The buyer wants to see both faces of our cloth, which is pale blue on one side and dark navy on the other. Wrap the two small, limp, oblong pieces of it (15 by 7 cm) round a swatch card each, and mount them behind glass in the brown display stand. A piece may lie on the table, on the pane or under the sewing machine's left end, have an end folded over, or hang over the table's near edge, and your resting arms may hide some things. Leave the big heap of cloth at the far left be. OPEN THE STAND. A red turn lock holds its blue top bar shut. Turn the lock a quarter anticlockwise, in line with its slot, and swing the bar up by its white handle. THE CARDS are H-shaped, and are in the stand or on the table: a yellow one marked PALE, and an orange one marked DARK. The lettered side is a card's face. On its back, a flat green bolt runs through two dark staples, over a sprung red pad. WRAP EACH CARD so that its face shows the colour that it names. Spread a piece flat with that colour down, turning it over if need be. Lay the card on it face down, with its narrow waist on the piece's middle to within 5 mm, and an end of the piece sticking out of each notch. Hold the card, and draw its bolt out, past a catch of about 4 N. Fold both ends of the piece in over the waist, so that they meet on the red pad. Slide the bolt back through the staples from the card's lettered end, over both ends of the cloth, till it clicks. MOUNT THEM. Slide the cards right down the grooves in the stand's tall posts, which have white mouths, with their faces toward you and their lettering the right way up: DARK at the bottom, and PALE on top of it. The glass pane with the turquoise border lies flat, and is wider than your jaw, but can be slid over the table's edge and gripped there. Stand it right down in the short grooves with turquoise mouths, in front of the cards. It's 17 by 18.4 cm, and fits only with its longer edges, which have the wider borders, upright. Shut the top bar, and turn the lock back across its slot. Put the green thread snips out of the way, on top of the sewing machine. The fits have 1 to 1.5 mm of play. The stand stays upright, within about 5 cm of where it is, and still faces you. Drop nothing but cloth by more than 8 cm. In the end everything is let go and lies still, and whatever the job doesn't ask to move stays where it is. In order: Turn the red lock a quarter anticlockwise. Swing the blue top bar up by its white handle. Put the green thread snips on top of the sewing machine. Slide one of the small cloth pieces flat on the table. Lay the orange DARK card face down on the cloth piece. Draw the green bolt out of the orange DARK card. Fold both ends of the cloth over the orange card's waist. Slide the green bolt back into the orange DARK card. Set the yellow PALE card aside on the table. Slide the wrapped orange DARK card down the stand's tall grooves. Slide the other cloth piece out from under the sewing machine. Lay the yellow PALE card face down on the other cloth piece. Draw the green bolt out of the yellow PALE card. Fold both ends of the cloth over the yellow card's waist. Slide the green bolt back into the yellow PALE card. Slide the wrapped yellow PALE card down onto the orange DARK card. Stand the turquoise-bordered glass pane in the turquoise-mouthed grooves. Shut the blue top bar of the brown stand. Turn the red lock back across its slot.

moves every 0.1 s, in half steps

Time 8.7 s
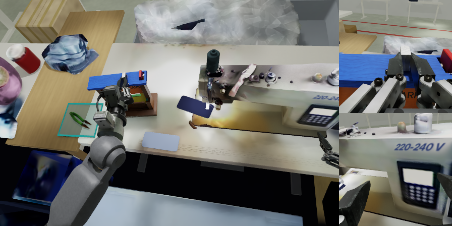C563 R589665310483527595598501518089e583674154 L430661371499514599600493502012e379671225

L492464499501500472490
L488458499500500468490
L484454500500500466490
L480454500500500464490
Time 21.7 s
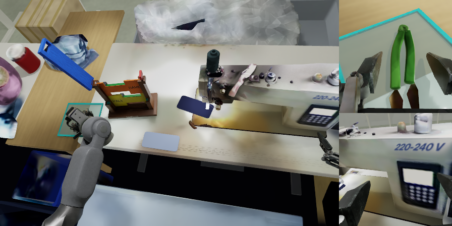C563 R589665310483527595598501518089e583674154 L356717358432557546555498583059e389678235

L500500498500500500460
L500500500500500500460
L500500500500500500460
L502500502500500500469
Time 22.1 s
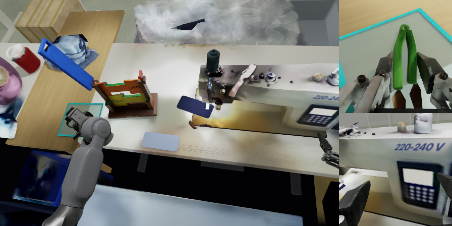C563 R589665310483527595598501518089e583674154 L355717358432557546555499583030e389678235

L500500502500500500471
L500500500500500500471
L500500500500500500471
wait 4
L502472500
L504446498500502500490
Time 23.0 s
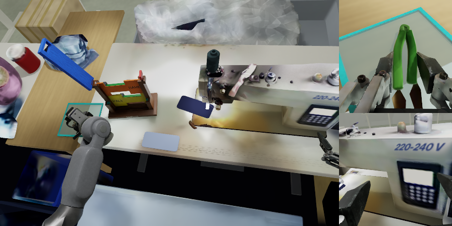C563 R589665310483527595598501518089e583674154 L356715357432558545555500583030e388677234

L523436487502516500490
L541446475502530500490
L556464461498536500490
L559466458498538498490
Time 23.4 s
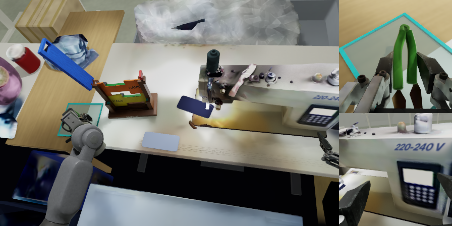C563 R589665310483527595598501518089e583674154 L364706352443559557571499571030e380672224

L541474473500526500490
L539474471500524500490
L552474465498532498490e443424445
L537476471500524500490e447424460
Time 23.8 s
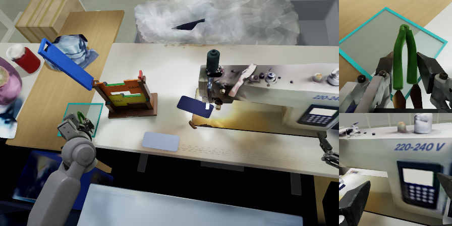C563 R589665310483527595598501518089e583674154 L372701347456560567583498556030e371661213

L539476475500522502490
L557478469498528500490
L547476474498524500490
L549476476498522500490e472436481
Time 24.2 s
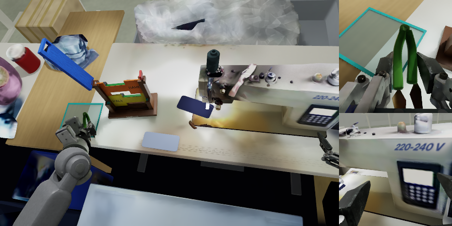C563 R589665310483527595598501518089e583674154 L381697342468561573591499542030e365651207

L560474477498524500490e472430483
L558472479500522500490
L560476480500520500490
L566474482500522500490e487462492
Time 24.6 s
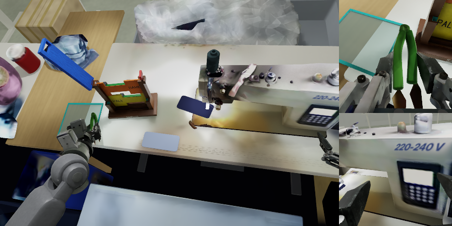C563 R589665310483527595598501518089e583674154 L392693338479561576596498528030e361642204

L568470483500522500490e486456498
L567472484500520500490
L571472485500520500490
L575470487500520500490e488464518
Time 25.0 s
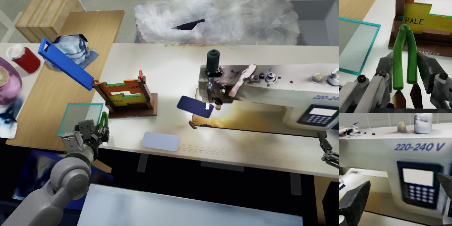C563 R589665310483527595598501518089e583674154 L405687336490561578599498514030e359636204

L549478492500512500490e488460518
L549480492500512502490
L559478489500514502490
L575470489500518500490
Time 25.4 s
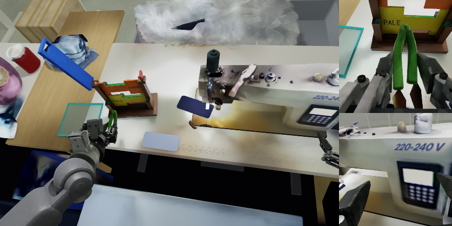C563 R589665310483527595598501518089e583674154 L416683334497562579600499505030e357628208

L551478492500514500490
L550478494502514500490
L561476490502514500490e492438537
L575470489500518500490e492412551
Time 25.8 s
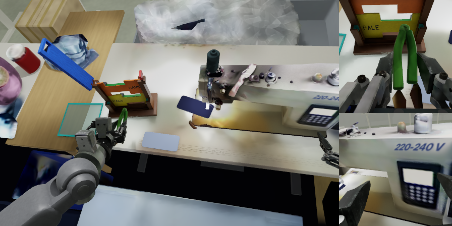C563 R589665310483527595598501518089e583674154 L426679333504561579600498497030e356622213

L551480490500514502490
L549480490500512502490
L563474488500516500490
L573470487500520502490e512414551
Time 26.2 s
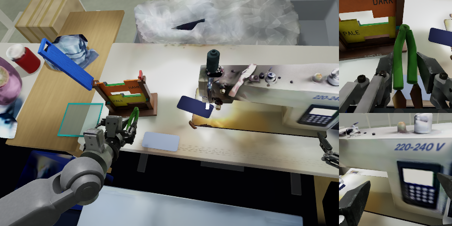C563 R589665310483527595598501518089e583674154 L439674331513562578599498485030e356605223

L549480492502512500490
L549482490502512502490
L561480486498516500490
L571472487500518500490
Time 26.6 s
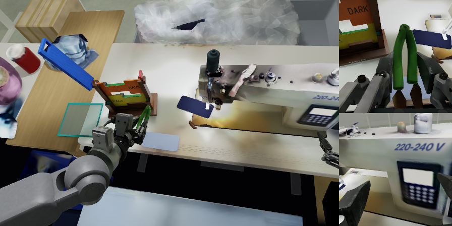C563 R589665310483527595598501518089e583674154 L450669330520561576597498476030e359594230

L549480492502512500490
L543488491500512502490
L539488491498510500490
L537486493500510500490
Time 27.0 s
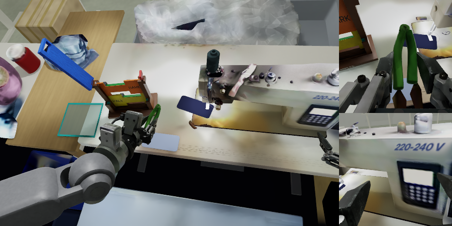C563 R589665310483527595598501518089e583674154 L458666329525561575595499469030e362587235

L530488494500508500490
L525492493
L521494493500504500490
L517496494500506502490
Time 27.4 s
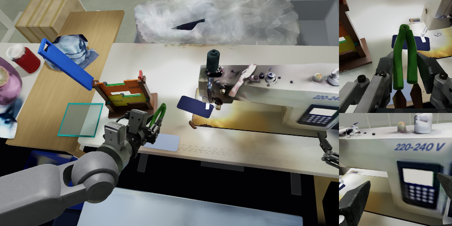C563 R589665310483527595598501518089e583674154 L462664328528561574594499466030e364584238

L515496494
L516496496500504500490
L518496496e503498508
L511498495
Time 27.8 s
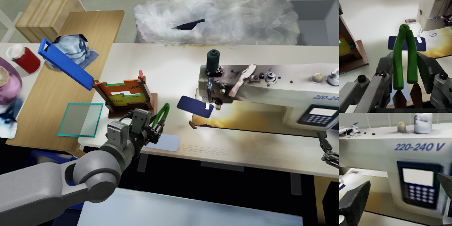C563 R589665310483527595598501518089e583674154 L465663328529561573593499464030e365583239

L505500495
L501502496
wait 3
L530490494500508500490
L557478491500516500490
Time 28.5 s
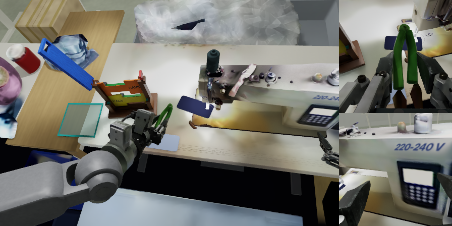C563 R589665310483527595598501518089e583674154 L469662326532562572592499460030e366581241

L572470493502518500490
L546480498502510500490
L546482500500512500490
L561478501500514500490
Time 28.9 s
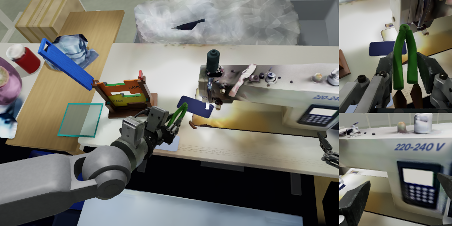C563 R589665310483527595598501518089e583674154 L481658325539562568587498451030e372575247

L569470504502516500490
L547480502502510500490
L545482507502508500490
L559482507500512500490
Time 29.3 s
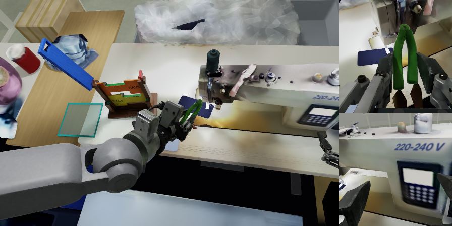C563 R589665310483527595598501518089e583674154 L492654325545561565583498444030e379569253

L572476509502514500490
L545482509502508500490
L548484510502508500490
L560482513500510498490e537490536
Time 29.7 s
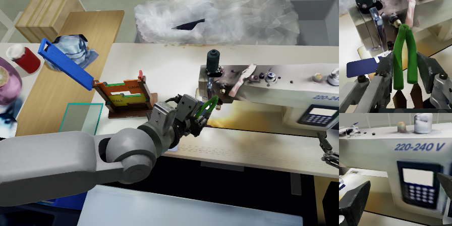C563 R589665310483527595598501518089e583674154 L503651326549561562579499438030e386565259

L572478515502512498490e543490541
L546484512502508500490
L546486514500508500490
L559486519500508498490
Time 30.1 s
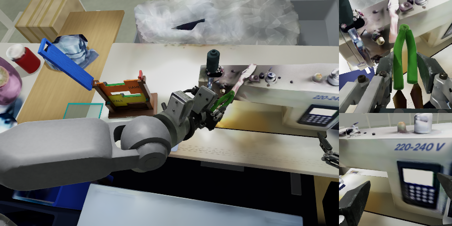C563 R589665310483527595598501518089e583674154 L514648328554561558574498433030e393563265

L572480525502510498490
L547486518502506500490
L545486521502504500490
L557488523502506498490
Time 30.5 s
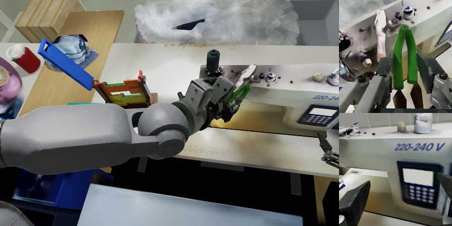C563 R589665310483527595598501518089e583674154 L525646331557560556571499430030e402561271

L572484527502510498490
L547488522502506498490
L547486524502506498490
L559488525500508500490
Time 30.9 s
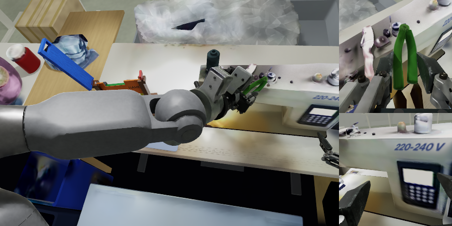C563 R589665310483527595598501518089e583674154 L536644335561559553567498426030e410561276

L572482529502508500490
L547484524
L547488524502504498490e531514522
L559488525500508498490e538518528
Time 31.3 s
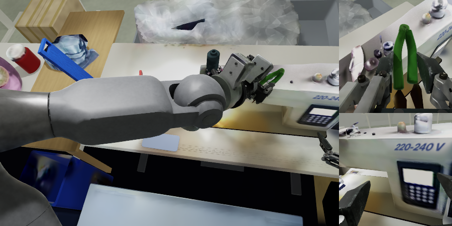C563 R589665310483527595598501518089e583674154 L547642339563559551563499423030e418562280

L572484527502510498490
L547484524
L547490524502504498490
L562496527500506498490e542528529
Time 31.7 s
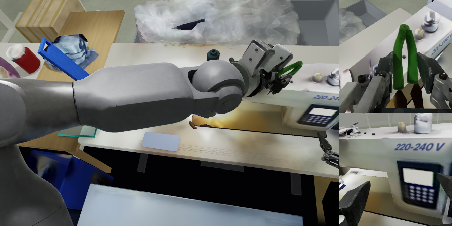C563 R589665310483527595598501518089e583674154 L559640343566558548559499419030e426564285

L562496527500506498490e542534531
L554512528
L550528530502502498490
L541544525
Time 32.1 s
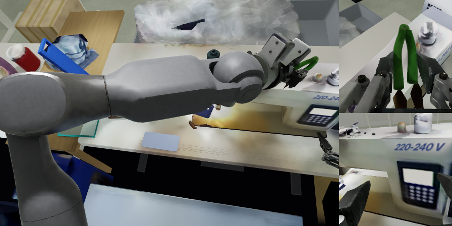C563 R589665310483527595598501518089e583674154 L570643348568557546557498418030e435571290

L527544523e522552530
L519536520e513554527
L515520508
L513514508
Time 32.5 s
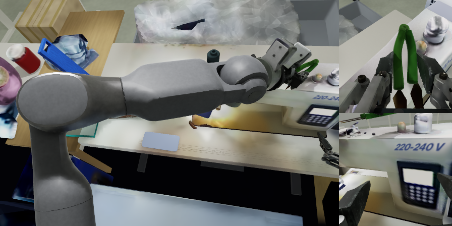C563 R589665310483527595598501518089e583674154 L573650351568557546557498418030e438578294

L513514508
L511518509e504536514
L509516509e500540516
L509512507
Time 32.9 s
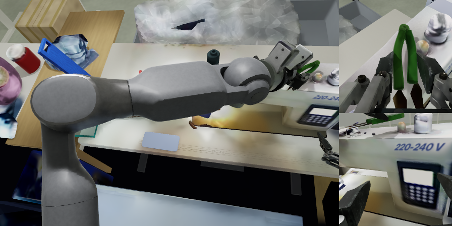C563 R589665310483527595598501518089e583674154 L575653352568557546557499418030e439583296

L507508507
L509510507
L509510507e503530510
L505508505e499528508
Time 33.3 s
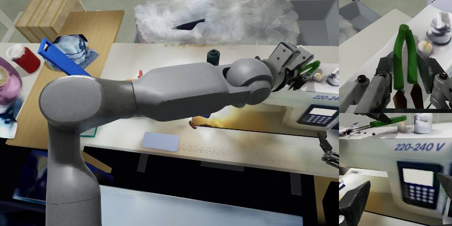C563 R589665310483527595598501518089e583674154 L576655353568557546557499418030e440587297

hold
L500498504
L499498504
L499498504
hold
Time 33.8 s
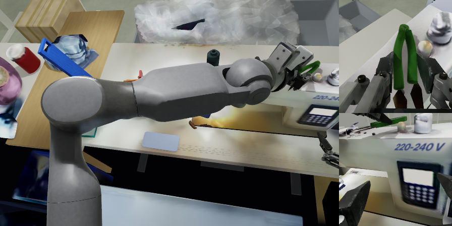C563 R589665310483527595598501518089e583674154 L576655353568557546557498418030e440588298

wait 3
L500502498
L497504494
L497506492
L497510490
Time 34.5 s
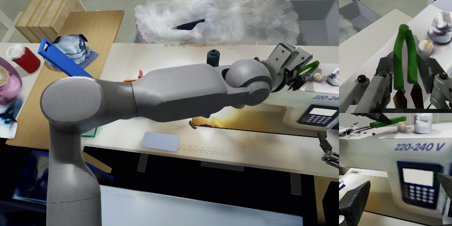C563 R589665310483527595598501518089e583674154 L576655353568557547557499418030e439589298

L499512492e491526507
L499514494e491532507
L501512492
L501510494
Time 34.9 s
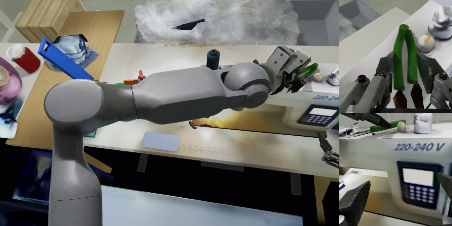C563 R589665310483527595598501518089e583674154 L576657352568557547557499418030e438593299

L501510496
L501512496
L500514496e499522504
L500514496e497526504
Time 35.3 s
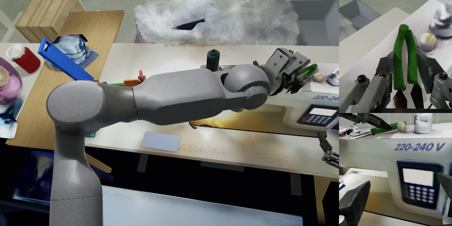C563 R589665310483527595598501518089e583674154 L576658353568556547557499418030e438595299

L501512494
L499512494
L500500500500500500490
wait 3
L500502498500500500515
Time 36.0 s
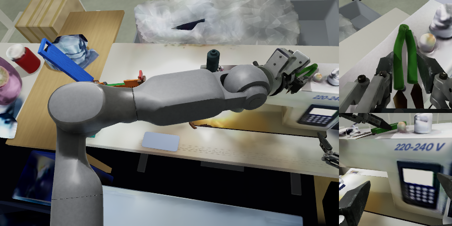C563 R589665310483527595598501518089e583674154 L576658353568556547557499418030e437596299

L500502500500500500515
L500502498500500500513
L500502498500500500505
hold
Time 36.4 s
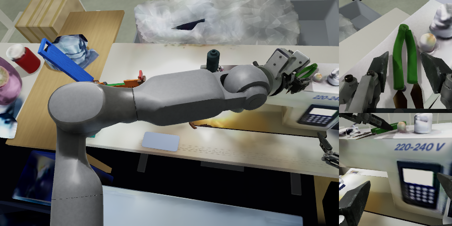C563 R589665310483527595598501518089e583674154 L576658353568556547557499418043e437596299

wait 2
L496474497
L489446493
L467428480
L447432464
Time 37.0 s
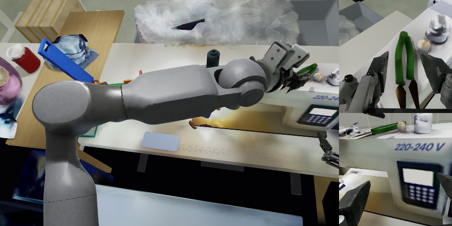C563 R589665310483527595598501518089e583674154 L570650351568556548558499419043e432592298

L440454455
L446466452
L444474455498500502500
L466482470
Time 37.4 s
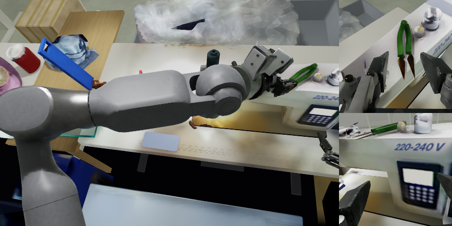C563 R589665310483527595598501518089e583674154 L559644343567557547559498419043e419587294

L466490472498498502500e472472481
L448502470494494503500e461470477
L434504470497494504500
L436514470495492507500
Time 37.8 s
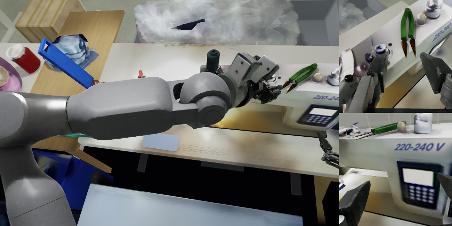C563 R589665310483527595598501518089e583674154 L548645338564560549562497422043e412584290

L438524469493490507500
L438524471491490507500
L459516479495494505500e477480481
L457514481497494504500e479476478
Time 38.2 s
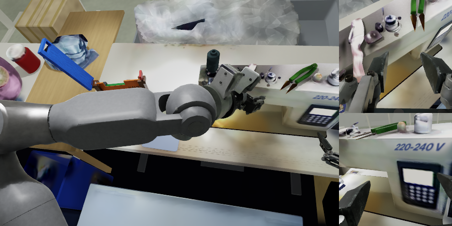C563 R589665310483527595598501518089e583674154 L537649333558565549568495426043e405582286

L445522477493492507500
L435526476491488507500
L460516483495492505500
L459518481495494505500
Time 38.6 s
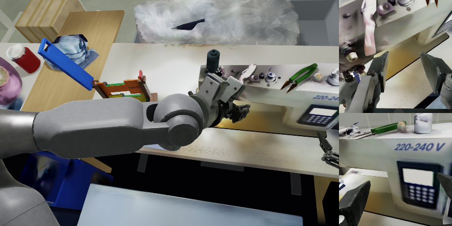C563 R589665310483527595598501518089e583674154 L527654330552570549573494431043e399581282

L445524481493490507500
L433528478491488507500
L460516483495494505500e481486480
L460520487495494505500e483486480
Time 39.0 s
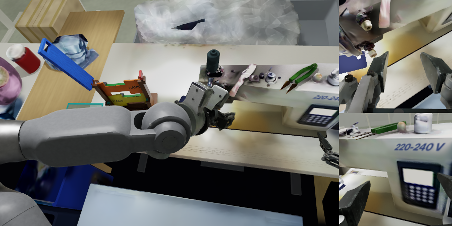C563 R589665310483527595598501518089e583674154 L516658326546574549577494437043e394580278

L448528486495492507500
L436536484493488507500
L462522489495494505500
L463524492495494505500
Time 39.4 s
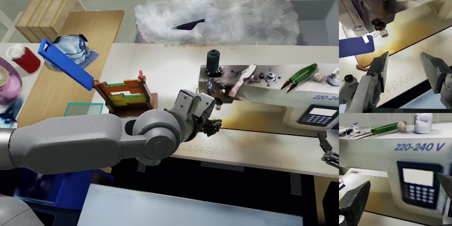C563 R589665310483527595598501518089e583674154 L506664324540578548581494442043e389581275

L449532494493490505500
L437542492491488505500
L463526492495494505500e488496485
L463530494495494505500e491494489
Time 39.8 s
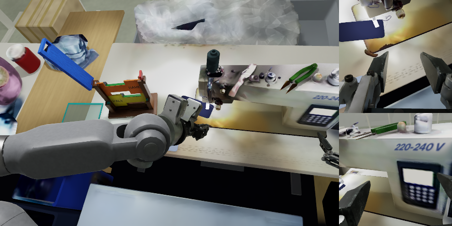C563 R589665310483527595598501518089e583674154 L496671323534582547585494448043e385582272

L456536499495492505500
L441548499491488505500
L464532498495492505500
L464534500495494505500
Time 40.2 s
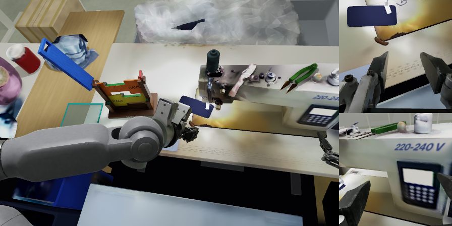C563 R589665310483527595598501518089e583674154 L487678323529584545588495453043e382584270

L456542503493492505500
L444554505491490505500
L463534507495494505500
L462536505495492505500e498498496
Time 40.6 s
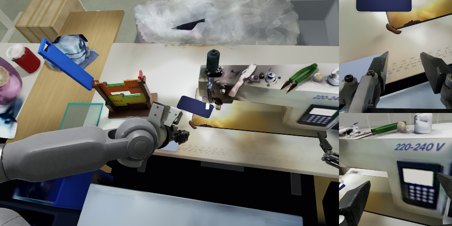C563 R589665310483527595598501518089e583674154 L479686323523587542591496458043e380587268

L455542508493490505500e495500495
L445550509493490507500
L463532509494492503500
L462536505494492503500
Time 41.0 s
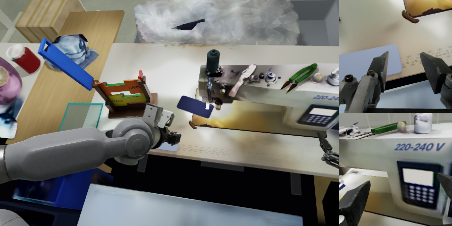C563 R589665310483527595598501518089e583674154 L470694324518590540593497464043e379588268

L453542508493490505500
L446550507491490507500
L463534507495492505500
L468528506496494502500
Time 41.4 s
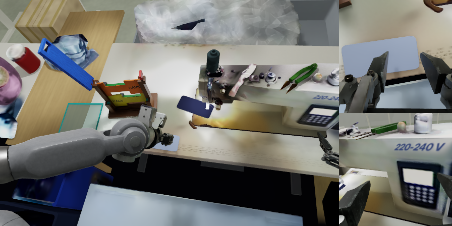C563 R589665310483527595598501518089e583674154 L462702325513592537595499469043e378590267

L470528506496494502500e502494500
L470526506496494502500e504492503
L477518507496496502500
L481512508
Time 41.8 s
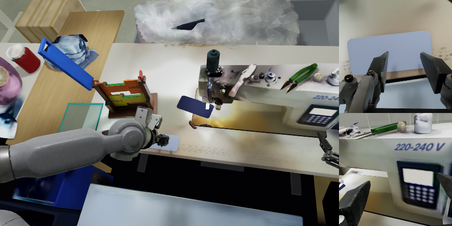C563 R589665310483527595598501518089e583674154 L457706325510593534596500472043e378590267

L485510506498496502500
L486512502
L488512503
L488512503498498500500
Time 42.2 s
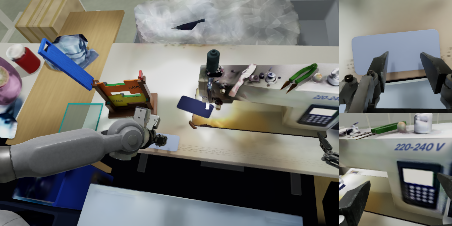C563 R589665310483527595598501518089e583674154 L455708325509594534596500473043e378590267

L488510503e507492505
L492506503498498502500e509488505
L495500505
L499498506
